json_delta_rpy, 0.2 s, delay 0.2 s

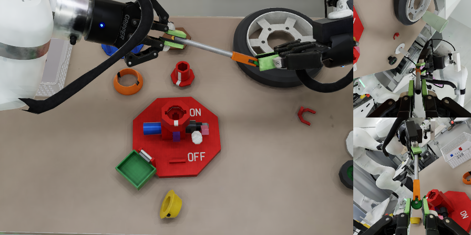R 440 -156 241, -18 98 -9, 74 8 -67, 19. L 459 3 281, 8 -90 -42, 62 -29 73, 11. Camera -13 -8 861, 47 2 -88, 2 -100 -1

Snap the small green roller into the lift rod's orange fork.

{"right": {"position": {"x": 0.5, "y": 2.9, "z": 0.8}, "rotation": {"roll": 0.5, "pitch": 0.5, "yaw": -0.4}, "grip": 0.00}, "left": {"position": {"x": 0.2, "y": 0.3, "z": -0.1}, "grip": 0.00}}
